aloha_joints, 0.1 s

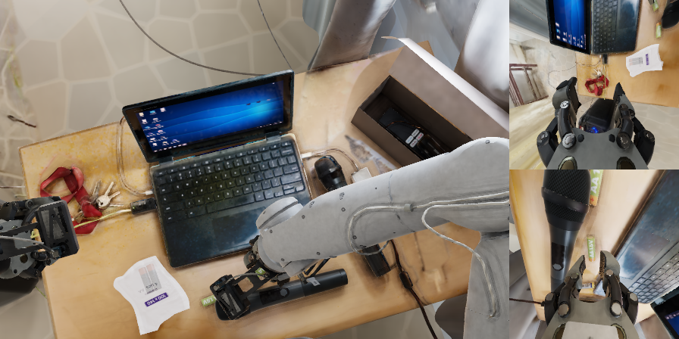R joints -156 69 130 -111 -19 -17 32, 288 -67 29, -7 19 -98, 94 33 0, 26. L joints -44 -14 36 -116 33 -45 -23, 412 215 276, 32 -53 -79, -93 0 -38, 62. Camera 212 -29 1104, 24 -7 -97, -27 -96 0
[-0.769, -0.242, 0.630, -2.022, 0.577, -0.779, -0.404, 0.51, -2.727, 1.212, 2.270, -1.932, -0.331, -0.289, 0.552, 0.21]

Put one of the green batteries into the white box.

[-0.769, -0.242, 0.630, -2.022, 0.577, -0.779, -0.404, 0.51, -2.741, 1.238, 2.250, -1.915, -0.333, -0.274, 0.528, 0.21]
